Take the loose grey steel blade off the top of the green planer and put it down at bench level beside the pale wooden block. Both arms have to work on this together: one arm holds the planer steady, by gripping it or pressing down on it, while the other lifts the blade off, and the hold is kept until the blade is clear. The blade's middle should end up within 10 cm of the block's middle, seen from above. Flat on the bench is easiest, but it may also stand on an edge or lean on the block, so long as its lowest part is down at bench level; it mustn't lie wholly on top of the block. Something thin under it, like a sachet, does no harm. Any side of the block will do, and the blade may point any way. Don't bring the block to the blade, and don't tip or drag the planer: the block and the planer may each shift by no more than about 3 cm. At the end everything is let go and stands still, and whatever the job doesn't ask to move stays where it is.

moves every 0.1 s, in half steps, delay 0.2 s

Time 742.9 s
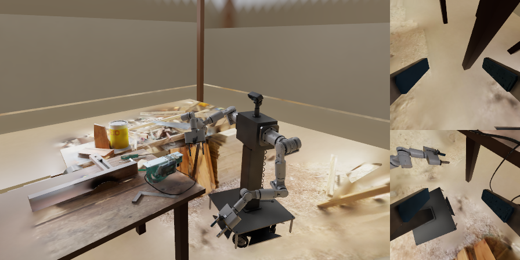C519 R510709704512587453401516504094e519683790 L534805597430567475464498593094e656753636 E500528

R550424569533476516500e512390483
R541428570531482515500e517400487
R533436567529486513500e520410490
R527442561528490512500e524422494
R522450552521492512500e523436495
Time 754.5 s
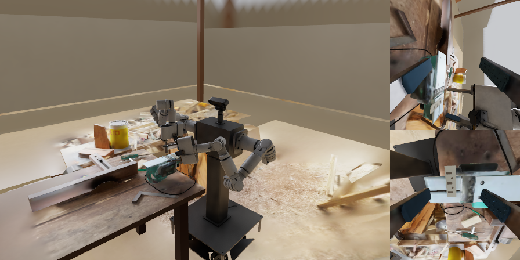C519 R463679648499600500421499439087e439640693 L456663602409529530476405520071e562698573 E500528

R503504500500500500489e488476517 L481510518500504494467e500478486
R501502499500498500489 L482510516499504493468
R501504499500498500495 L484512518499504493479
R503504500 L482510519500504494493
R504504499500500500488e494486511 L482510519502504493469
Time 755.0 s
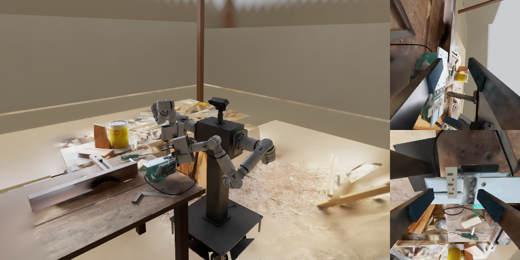C519 R464680648499600500421499438077e438638695 L451666607412535533471407521039e560694572 E500528

R504504499500500500488e494480514 L484512518500504492470e495472494
R503502500499498499494 L482512516499506493481e495468491
R501504499 L481510515499504493494
R501506499500500500487 L482512516500504492490
R503506500500500500488 L484512518500506492492
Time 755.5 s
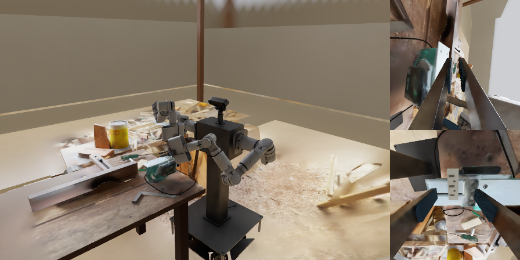C519 R465681647500600500422500437065e437636697 L446669611416541536465409522009e557688573 E500528

R503506500500498500495e498486510 L484512518500504492500
R503506500e497482511 L484512518500504492500
R501504499500500500492 L484512518499504493500
R501504499500500500492 L482512516500504494500e493476504
R503506500 L482514516500504494500e494476503
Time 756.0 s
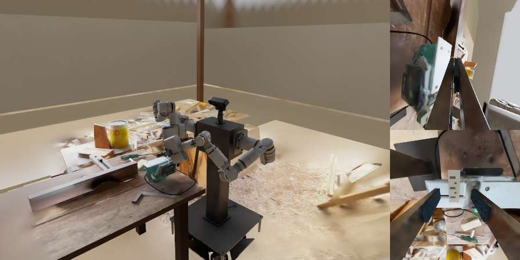C519 R466683647500600500423500436050e437635697 L442673616421547540459412524000e553683576 E500528

R503506500 L484514515500504494500
R503506500e498492507 L485514514
R503506500e497490508 L485516516500502497500
R500506500 L484518515
R501506499500498500500 L485516514500502497500
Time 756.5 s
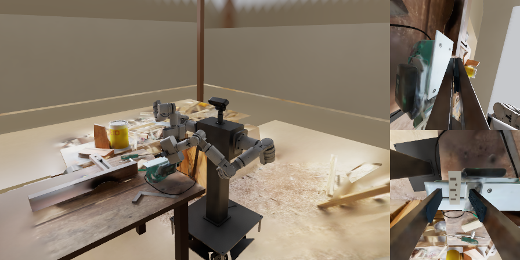C519 R466684647500600500423500436047e436635698 L438677620425551542456414525000e551679578 E500528

R501504499 L491510508e497488500
R500504500 L494510508e502492496
R500506500 L491514508
R501506501 L491514508
R501504501e498490507 L491514505
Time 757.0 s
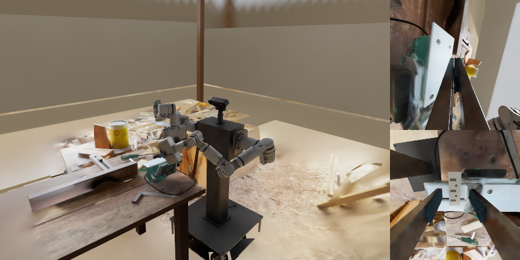C519 R467685647500600500423500436047e436634698 L435680623426551543455414526000e549678580 E500528

R500504500e498488507 L493512507
R500504500 L494512505
L496510504
R500502500 L497508503e503496494
R500502500 L497510500e503494492
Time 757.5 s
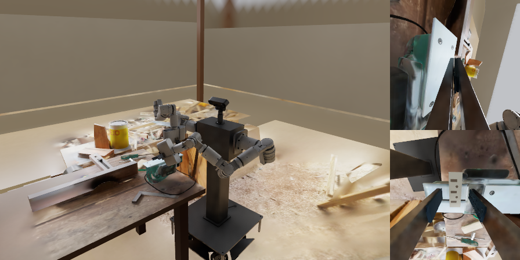C519 R467686647500600500423500436047e435634699 L433683625426551543455414525000e549679581 E500528

R500504500 L499510499
R501504499 L499508501
L499508501
R500502500 L499508501
L499506501
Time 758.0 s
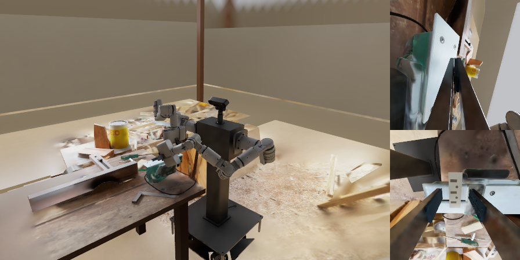C519 R467686647500600500423500436047e435634699 L433685626426551543455414526000e549680580 E500528

R500502500 L499506501
R500504500 L499506501
L500506500
L499506499e503496494
Re500492506 L497506500e503494494
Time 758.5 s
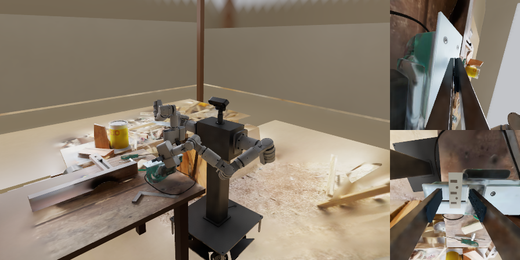C519 R467687647500600500423500436047e435634699 L432687626426552543455414526000e549680580 E500528

R500502500e500492506 L500504500
R500502500 L500504500
R500504500 L499506501
L499506501
L500506500
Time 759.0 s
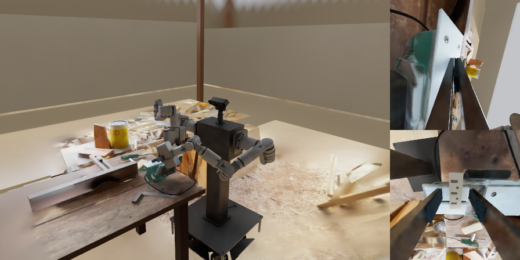C519 R467687647500600500423500436047e435633699 L432688627426551543456414526000e550680579 E500528

L500504500
hold
hold
hold
hold
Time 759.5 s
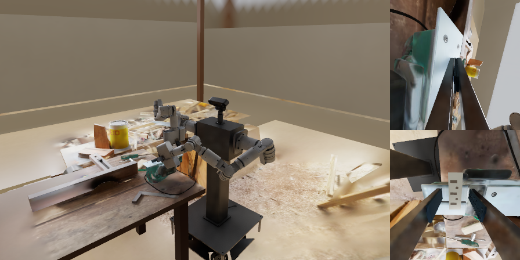C519 R467688647500600500423500436047e435634699 L432688627425551543456414525000e550681580 E500528

hold
R500506500
R500512500
R500508500500502500495
R499502501500502500495
R500500500500500500491
R500500500500500500491
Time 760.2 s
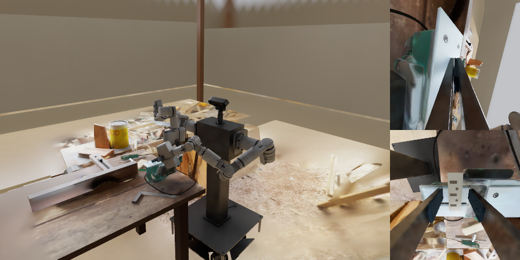C519 R467689647500600500423500437043e434634699 L432688627425551543456414525000e550681580 E500528

R500502500500500500491
R500500500500500500491
R500500500500500500491
R500500500500500500491
R500500500500498500491
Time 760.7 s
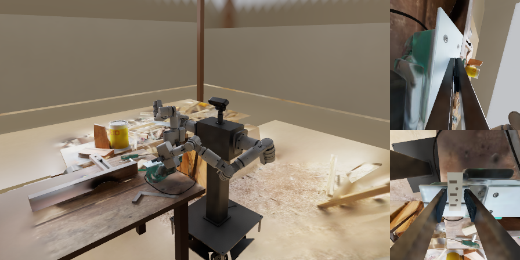C519 R467689647500600500423500437027e434634699 L432688627425551543456414525000e550681580 E500528

R500500500500500500491
R500500500500500500495
R500502500500500500495
R500490500500500500495
R500476500500500500506
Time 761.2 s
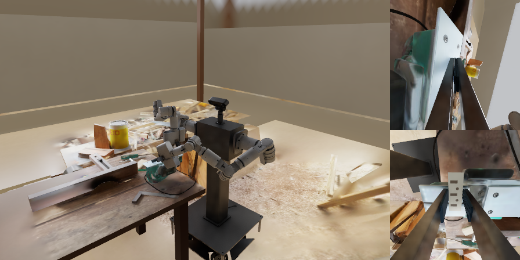C519 R467689647500600500423500436024e435634699 L432688627425551543456414525000e550681580 E500528

R500484500
R501484501
R500476500
R500472500
R500474500
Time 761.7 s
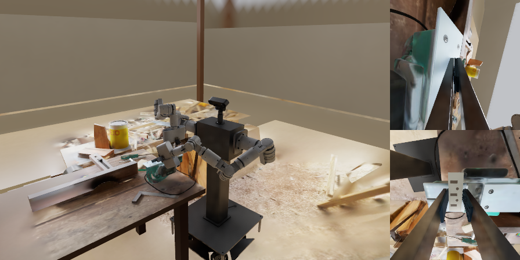C519 R467684647500600500423500437024e436631700 L432688627425551543456414525000e550681580 E500528

R500486500
R500484500
R500476500
R501486499
hold
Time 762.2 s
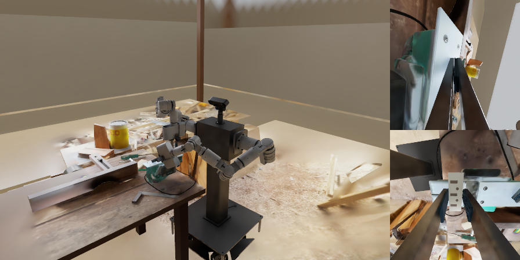C519 R467678647500600500423500437024e439628700 L432688627425551543456414525000e550681580 E500528

hold
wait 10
R489500502500504500500e491500505
R460504507497516500500e468504516
R424512516497534500500e439510535
R396520529497548500500e420516550
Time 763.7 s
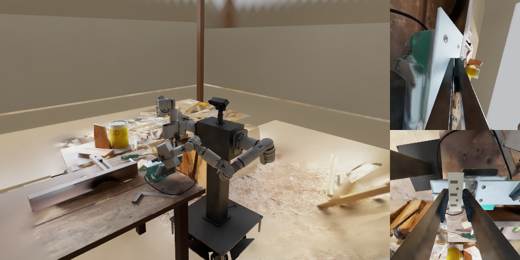C519 R463677648500600499419499441024e435628703 L432688627425551543456414525000e550681580 E500528

R377530544497556500500e406522569
R368540558497562500500e402528583
R372550573499564499500e406534593
R383556582501564499500e417538599
R401556584503558497500e433536595
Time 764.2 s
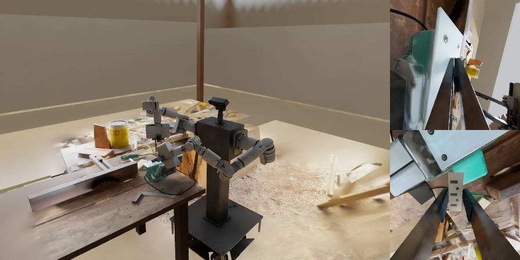C519 R431687661498600497400498492024e415633720 L432688627425551543456414525000e550681580 E500528

R425552581503548497500e449532586
R447542566503538497500e465526568
R470524539501522499500e482516539
R488508514500508500500e494506514
R497502503
